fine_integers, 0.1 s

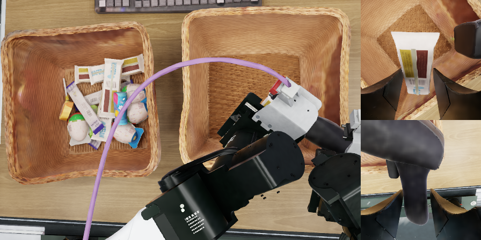R 206 -192 236, 40 -3 -92, -7 -100 0, 40. L 302 -77 242, 58 -41 -70, -60 -80 -3, 45. Camera 286 -11 855, 3 11 -99, 2 -99 -11
20554,-19153,23606,30633,-1162,6373,3985,30198,-7670,24172,25713,-8661,10871,4457

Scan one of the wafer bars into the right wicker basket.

20567,-19141,23584,30631,-1162,6357,0,32863,-8679,26128,25271,-6878,12704,4004
